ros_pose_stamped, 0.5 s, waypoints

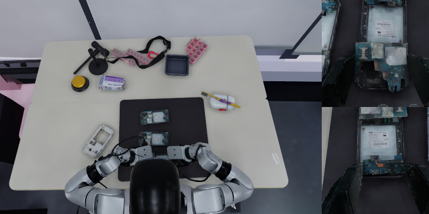R 167 -52 28, -2 64 -77, 100 3 0, 48. L 165 39 28, -1 -65 -76, -99 -7 8, 59. Camera -1 -19 989, 38 0 -92, -5 -100 -2
right_pose: {position: {x: 0.1666, y: -0.0517, z: 0.0282}, orientation: {x: -0.656, y: -0.673, z: -0.239, w: 0.245}}
right_gripper: {position: 0.0480}
left_pose: {position: {x: 0.1653, y: 0.0385, z: 0.0277}, orientation: {x: 0.697, y: -0.629, z: 0.226, w: 0.260}}
left_gripper: {position: 0.0594}

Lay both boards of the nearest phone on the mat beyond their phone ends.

right_pose: {position: {x: 0.1660, y: -0.0515, z: 0.0360}, orientation: {x: -0.652, y: -0.675, z: -0.238, w: 0.252}}
right_gripper: {position: 0.0367}
left_pose: {position: {x: 0.1629, y: 0.0411, z: 0.0336}, orientation: {x: 0.699, y: -0.628, z: 0.221, w: 0.262}}
left_gripper: {position: 0.0488}
